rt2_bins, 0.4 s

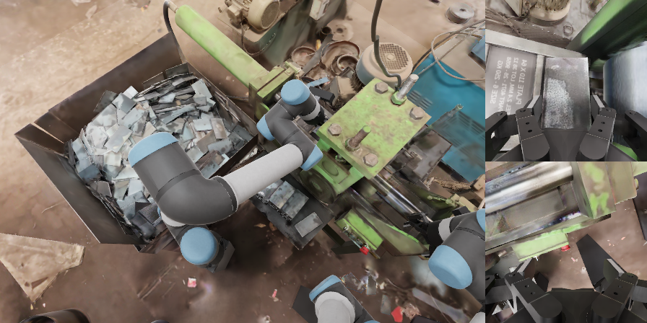R 328 -303 304, -3 0 -100, -65 -76 2, 85. L 594 94 272, 30 -46 -84, -25 -88 40, 59. Camera 22 142 1153, 32 17 -93, 46 -89 -1

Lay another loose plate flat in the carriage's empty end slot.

0 128 128 128 128 128 128 0 128 128 128 128 128 128 108
